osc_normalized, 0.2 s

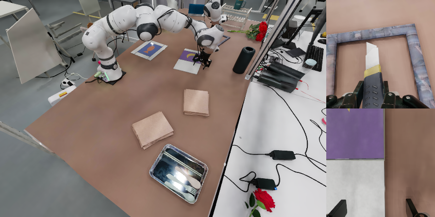R 580 -87 19, -23 4 -97, 96 15 -22, 88. L 560 483 45, 17 47 -87, 94 -35 -1, 32. Camera 819 -1102 767, -30 51 -80, 87 50 -1

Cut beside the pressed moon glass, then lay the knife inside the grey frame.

[0.002, 0.001, 0.003, 0.000, 0.000, 0.000, -0.99, 0.000, 0.002, -0.001, 0.000, 0.000, 0.000, 1.00]
